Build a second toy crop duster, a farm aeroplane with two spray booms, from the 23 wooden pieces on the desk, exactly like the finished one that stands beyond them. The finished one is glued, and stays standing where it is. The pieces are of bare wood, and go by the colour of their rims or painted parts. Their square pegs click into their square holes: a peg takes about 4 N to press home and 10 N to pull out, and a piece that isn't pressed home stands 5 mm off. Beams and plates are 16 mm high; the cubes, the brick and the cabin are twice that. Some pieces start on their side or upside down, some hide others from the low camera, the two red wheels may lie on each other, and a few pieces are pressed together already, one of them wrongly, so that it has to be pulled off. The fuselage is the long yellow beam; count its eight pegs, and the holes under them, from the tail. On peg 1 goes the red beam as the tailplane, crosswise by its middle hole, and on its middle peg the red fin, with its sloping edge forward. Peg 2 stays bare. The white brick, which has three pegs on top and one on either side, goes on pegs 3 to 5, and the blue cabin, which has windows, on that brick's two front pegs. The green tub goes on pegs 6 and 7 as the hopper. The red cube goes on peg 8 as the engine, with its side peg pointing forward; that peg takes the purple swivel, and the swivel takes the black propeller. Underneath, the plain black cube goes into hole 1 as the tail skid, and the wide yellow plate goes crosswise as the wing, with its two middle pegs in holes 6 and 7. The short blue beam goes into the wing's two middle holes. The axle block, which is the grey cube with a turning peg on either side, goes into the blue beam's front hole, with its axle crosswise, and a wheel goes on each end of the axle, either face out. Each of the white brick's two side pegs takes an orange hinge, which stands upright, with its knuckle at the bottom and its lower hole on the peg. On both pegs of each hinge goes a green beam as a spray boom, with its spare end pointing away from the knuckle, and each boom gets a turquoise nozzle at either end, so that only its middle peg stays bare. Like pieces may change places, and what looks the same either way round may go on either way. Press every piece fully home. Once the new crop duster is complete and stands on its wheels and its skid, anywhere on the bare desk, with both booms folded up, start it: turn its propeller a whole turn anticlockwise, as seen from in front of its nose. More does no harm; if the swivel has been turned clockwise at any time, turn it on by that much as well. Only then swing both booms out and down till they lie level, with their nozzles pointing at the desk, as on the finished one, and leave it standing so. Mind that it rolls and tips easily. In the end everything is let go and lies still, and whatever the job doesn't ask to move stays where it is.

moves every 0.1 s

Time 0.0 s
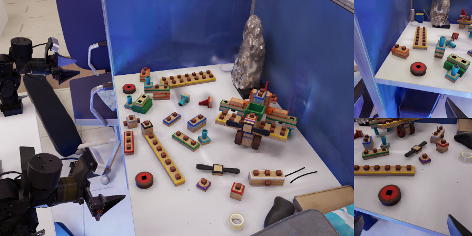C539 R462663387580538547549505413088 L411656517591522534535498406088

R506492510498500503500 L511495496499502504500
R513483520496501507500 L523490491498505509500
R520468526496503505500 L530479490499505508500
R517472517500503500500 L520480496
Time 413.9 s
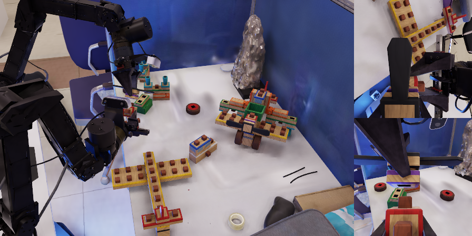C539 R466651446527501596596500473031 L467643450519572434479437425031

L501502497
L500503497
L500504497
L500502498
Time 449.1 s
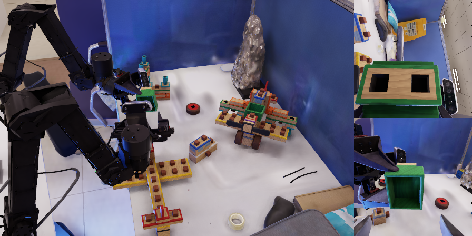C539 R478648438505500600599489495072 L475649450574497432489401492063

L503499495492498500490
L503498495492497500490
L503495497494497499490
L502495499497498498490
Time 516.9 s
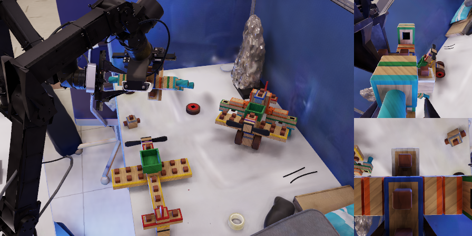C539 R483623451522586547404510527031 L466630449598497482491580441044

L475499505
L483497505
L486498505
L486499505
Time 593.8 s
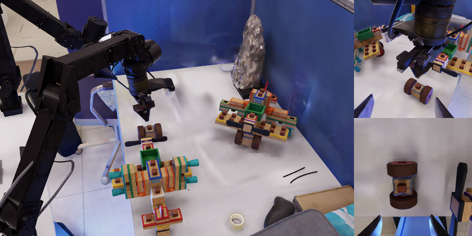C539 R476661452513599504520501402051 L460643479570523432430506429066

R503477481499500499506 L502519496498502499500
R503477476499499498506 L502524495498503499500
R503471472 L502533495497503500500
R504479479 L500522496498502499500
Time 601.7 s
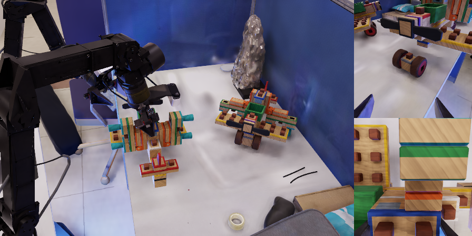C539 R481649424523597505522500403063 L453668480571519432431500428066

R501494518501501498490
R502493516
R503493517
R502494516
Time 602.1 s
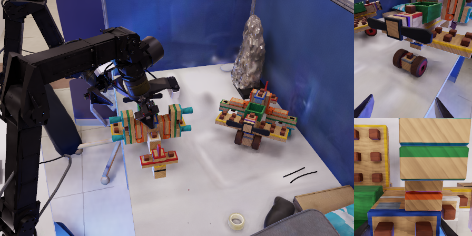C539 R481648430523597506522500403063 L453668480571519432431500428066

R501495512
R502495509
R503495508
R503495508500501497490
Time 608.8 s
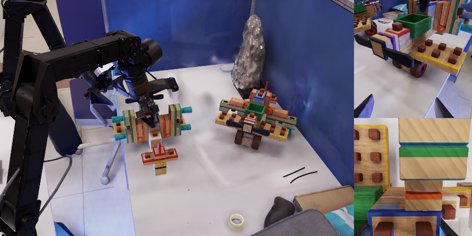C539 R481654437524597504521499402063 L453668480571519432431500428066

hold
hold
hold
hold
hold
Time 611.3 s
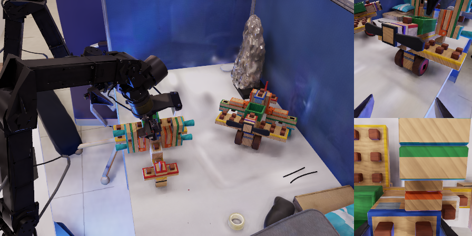C539 R483658430521595522520518404063 L453668480571519432431500428066

R500501505
R500501505
R500501505
R500501505
R500501505
R499501504
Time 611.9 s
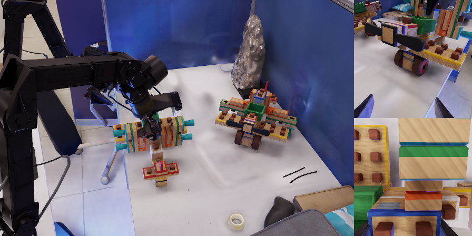C539 R483658430521595523521518404063 L453668480571519432431500428066

R499500504
R500500503
hold
hold
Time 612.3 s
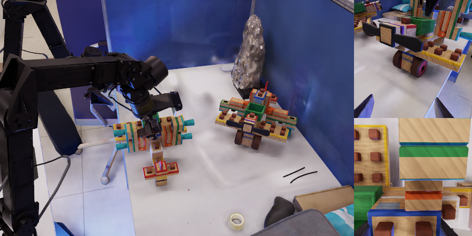C539 R483659431521595524521520404063 L453668480571519432431500428066

hold
R499501500
R499503499
R499503499499500501514
R499503499499500501514
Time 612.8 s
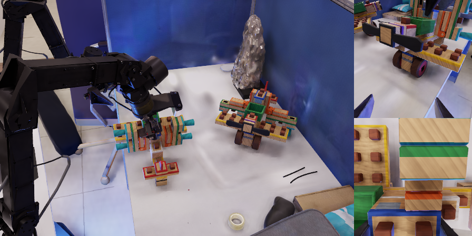C539 R483658432521595525521521404069 L453668480571519432431500428066

R499502499499500501512
R496505497
R496506496
R495507495498500502500
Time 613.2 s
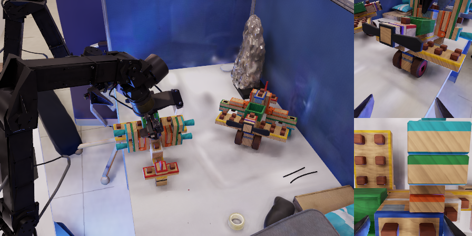C539 R483658432522594526521521405075 L453668480571519432431500428066

R495506496
R495496495
R496484495
R493468492
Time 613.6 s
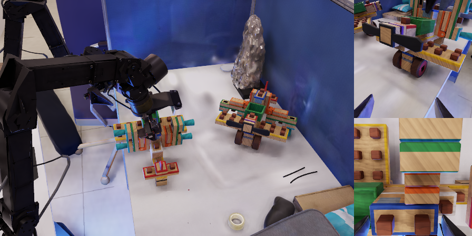C539 R482655430520595524521520404075 L453668480571519432431500428066

R491456489
R493470491
R495489495
R497501497
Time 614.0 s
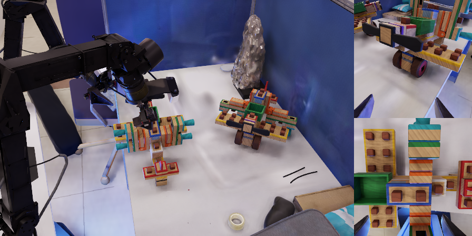C539 R480646429521595525521521404075 L453668480571519432431500428066

R499501499
hold
hold
L519488500502498499478
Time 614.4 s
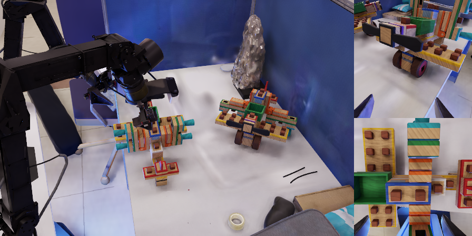C539 R480646428521595525521520404075 L453668480571519432431500428066

L538476499504496498478
L550469499506495497465
L550472499507495498476
L549474500507495499465
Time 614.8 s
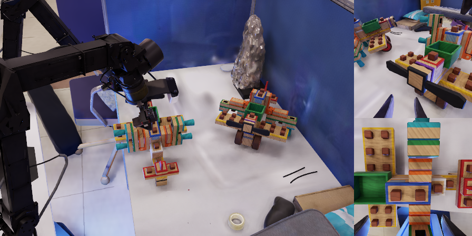C539 R480646428520595524521520404075 L473655479576519437435509425017

L548477500507494500476
L529489500504496501490
L511499500
L501505501
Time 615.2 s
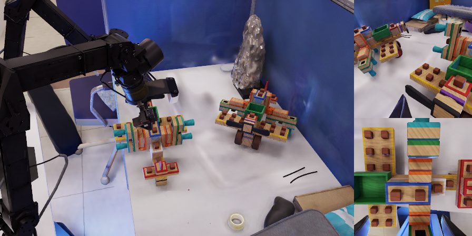C539 R480646428520595524521520404075 L482650479578522441438513423000

L501502501
L502501501
L502501501
hold
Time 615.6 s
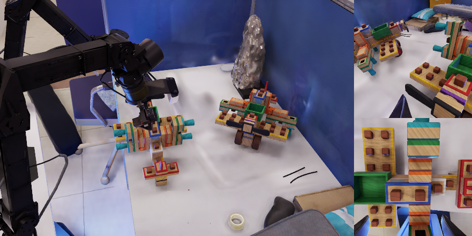C539 R480646428520595524521520404075 L482651479578523441438513423000

hold
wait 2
L502501489
L504503478
L504503474
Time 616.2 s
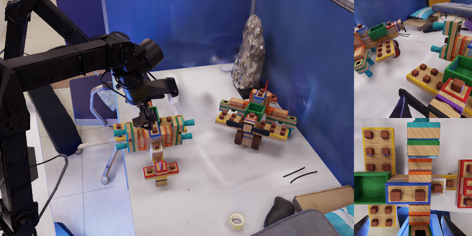C539 R480646428520595524521520404075 L483652474578524441438513423000

L505502477
L507505489
L507509496
L506514503
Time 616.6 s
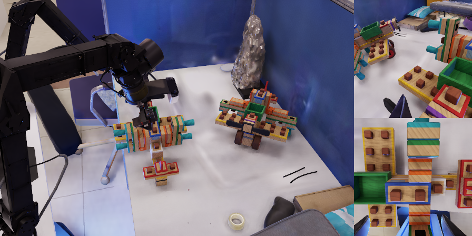C539 R480646428520595524521520404075 L485656470578524442438514423000

L505514505
L500520505
L495524503
L487525500
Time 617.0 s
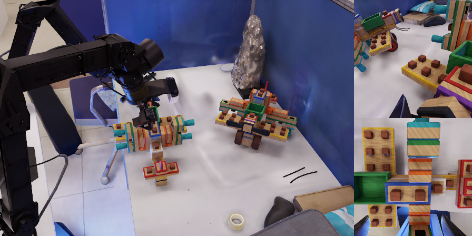C539 R480646428520595524521520404075 L485664472579524443439514422000

L482523498
L477516495
L473512493
L471504491
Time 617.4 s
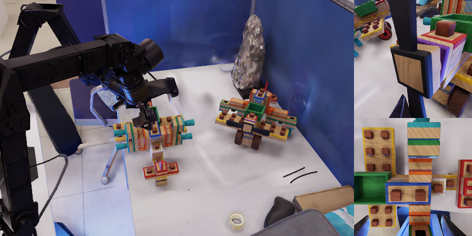C539 R480646428520595524521520404075 L476671472579525443439513422000

L471496489
L473487487
L475483487
L480477487
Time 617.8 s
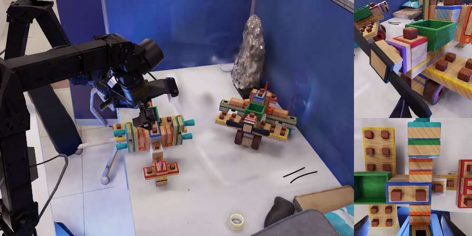C539 R480646428520595524521520404075 L467667469579523443439514422000

L484475488
L491474490
L496474492
L504475495
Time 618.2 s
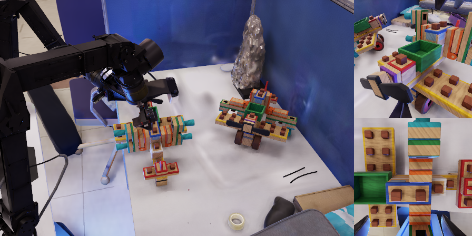C539 R480646428520595524521520404075 L465657466578523442438515423000

L510474496
L516479498
L520482500
L524489503
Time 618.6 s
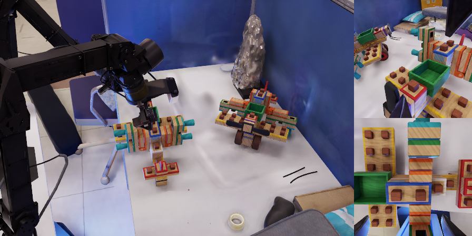C539 R480646428520595524521520404075 L472648466578522442438515423000

L525497505
L525506506
L524510507
L520516508
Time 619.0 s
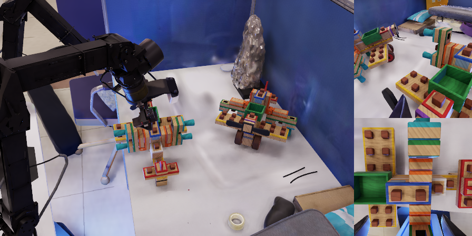C539 R480646428520595524521520404075 L482651468578523442439513422000

L516520508
L510524507
L506525506
L498524503
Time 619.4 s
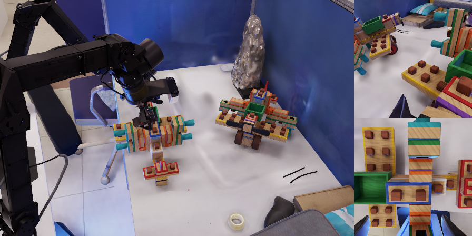C539 R480646428520595524521520404075 L486660472579524443439513422000

L491525501
L483522498
L479520497
L485510496
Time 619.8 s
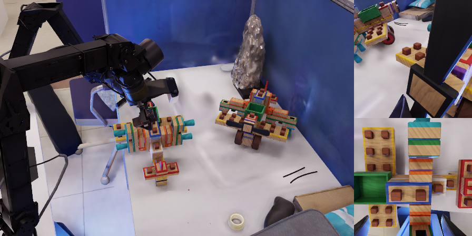C539 R480646428520595524521520404075 L481668473579524443440513421000

L484506494
L482503493
L481503493
L488498493
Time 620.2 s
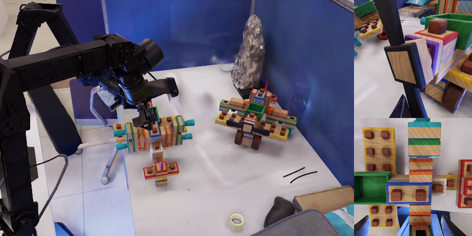C539 R480646428520595524521520404075 L475671472579524443439513422000

L490496493
L489495493
L489495493
L490495493
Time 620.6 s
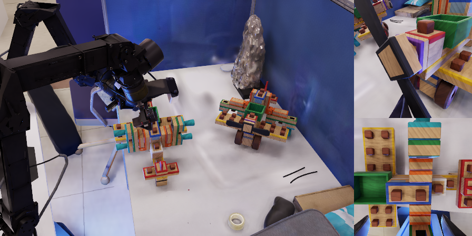C539 R480646428520595524521520404075 L472670471579524443439513422000

L490495493
L490495493
L491496494
L493497495
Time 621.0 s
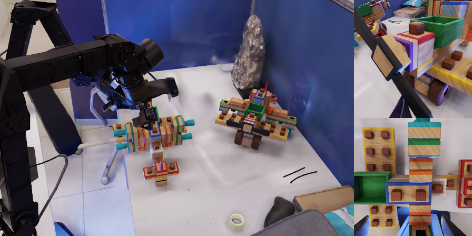C539 R480646428520595524521520404075 L470670470579524443439513422000

L496497496
L497497496
L498496496
L498496496
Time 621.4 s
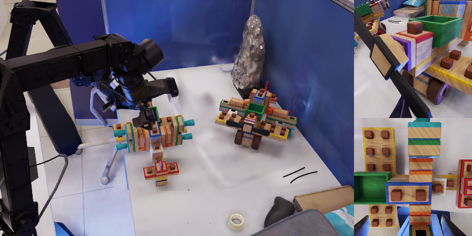C539 R480646428520595524521520404075 L470670470579524443439513422000

L498497496
L498498497
L498498498
L499499498
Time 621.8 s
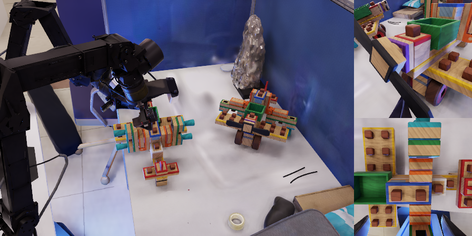C539 R480646428520595524521520404075 L469669470578523442439514422000

L499499498
hold
L498498506
L497497514
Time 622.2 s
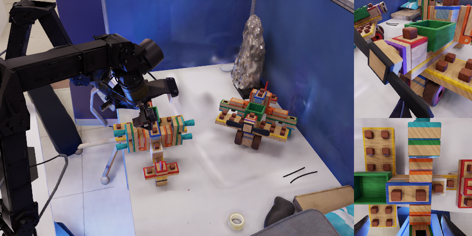C539 R480646428520595524521520404075 L469668470577522441437513423000

L497498518
L498501514
L498502511
L499502511
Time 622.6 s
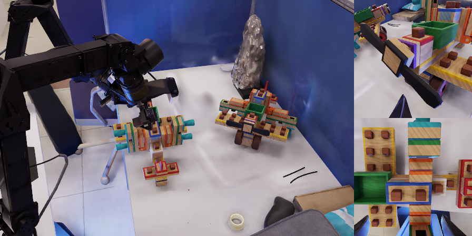C539 R480646428520595524521520404075 L468667473577522440437513423000

L499501513
L499501512
L499501512
L499502512
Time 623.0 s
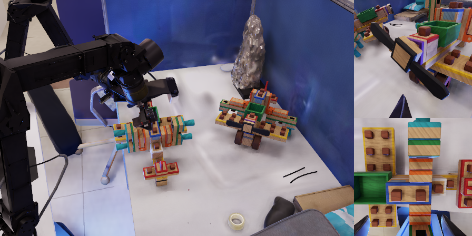C539 R480646428520595524521520404075 L467666477577521440437513423000

L499502510
L500503506
L500503504
L500503504
L500503504
L500503504
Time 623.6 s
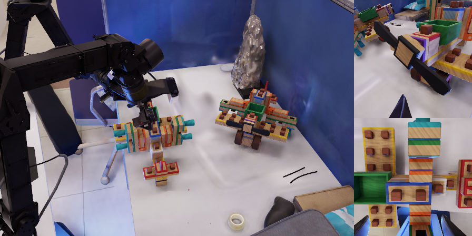C539 R480646428520595524521520404075 L467666478577522440437513423000

L501502504
L501501503
L501501502
hold
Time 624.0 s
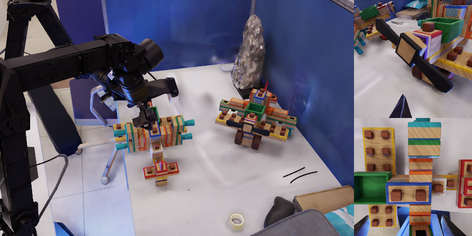C539 R480646428520595524521520404075 L467667479578523441438513423000

hold
hold
hold
R496497496498498507463
R491493493496497514463
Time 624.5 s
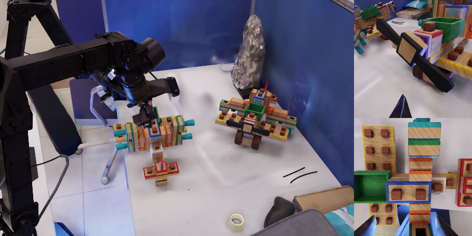C539 R480645428516596523521520404054 L467667479578523442438513422000

R487491490495496519460
R484491488495495521460
R488495491497496514467
R492499495498498507485
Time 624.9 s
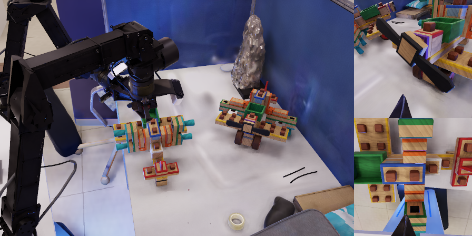C539 R477642425497598519520520404000 L467667479578523442438513422000

R496500499
R497500501
R497500501
R498500500
hold
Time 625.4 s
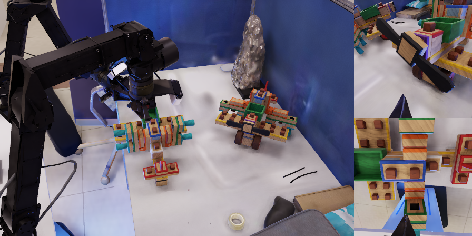C539 R476642425495598519521520404000 L467667479578523442438513422000

hold
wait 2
R499511502
R499522505
R498523506502500499500
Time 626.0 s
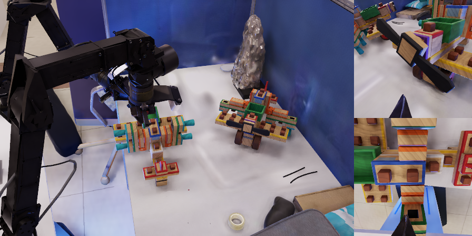C539 R475648425493598518521519404000 L467667479578522442438513422000

R497516505503500498500
R493506502502500498500
R489500500
R485499499
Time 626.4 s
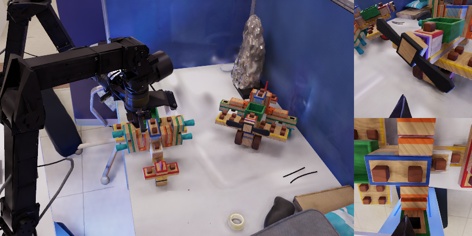C539 R473651425494598519522520405000 L467667479578522442438513422000

R483501498
R483503497
R484504498
R484506498
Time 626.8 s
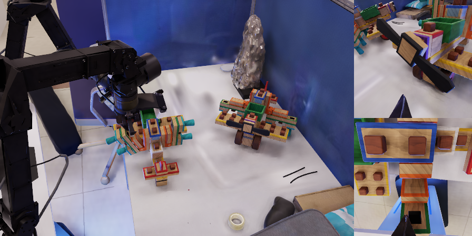C539 R465652424494598519523520405000 L467667479578522442438513422000

R484508498
R485509499
R487510500
R488512500
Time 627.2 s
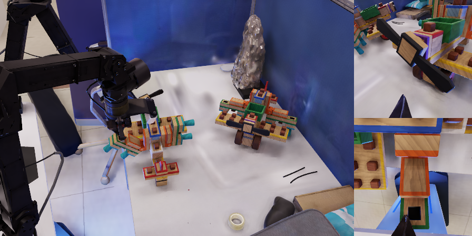C539 R459656424494598519523520405000 L467667479578522442438513422000

R489513501
R491514502
R492515502
R493516502
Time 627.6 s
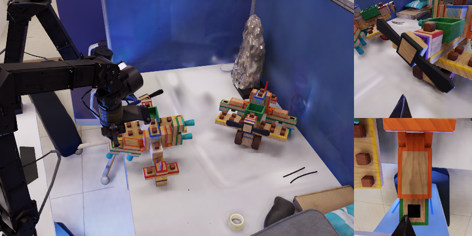C539 R455662424494598519523520405000 L467667479578522442438513422000

R495515503
R498509503
R500508503
R500510502
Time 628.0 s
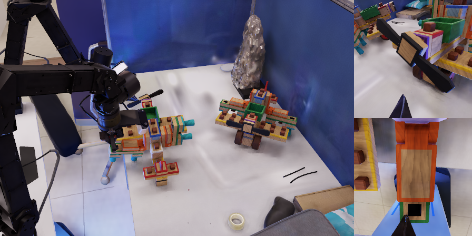C539 R454666425495598520522520405000 L467667479578522442438513422000

R499511502
R500510502
R500510502
R501507502
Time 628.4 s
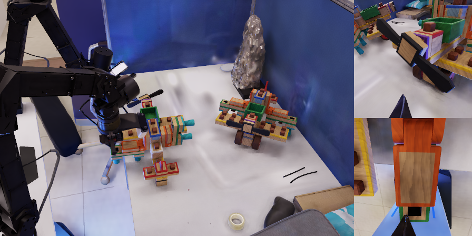C539 R453669425495598520522520405000 L467667479578522442438513422000

R501507502
R501508502
R501507502
R501504501
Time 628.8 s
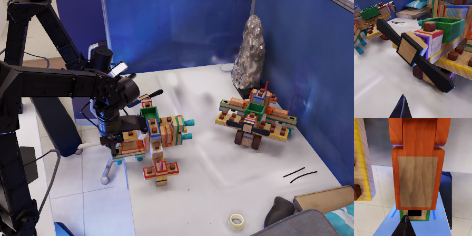C539 R453671426495598520522520405000 L467667479578522442438513422000

R501502501
R501502501
R501502501
R501502501
hold
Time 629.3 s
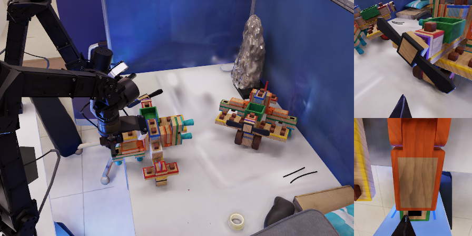C539 R453671426495598520522520405000 L467667479578523442438513422000

hold
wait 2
R502498500
R501495498
R501490497
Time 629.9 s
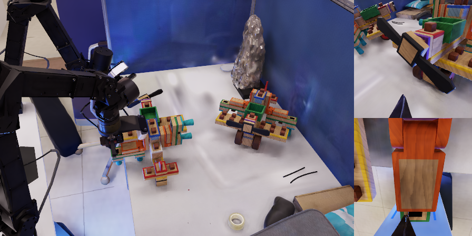C539 R453671426495598520522520405000 L467667479578523442438513422000

R501485496
R500471493
R499460490
R498470491
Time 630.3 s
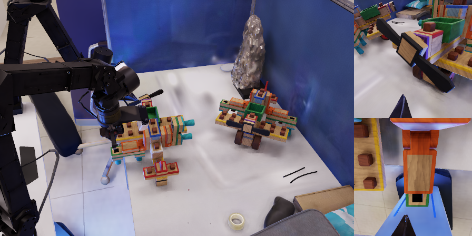C539 R455661425497598521521521405000 L467667479578523442438513422000

R496487493
R495498494
R497497496
R497497497
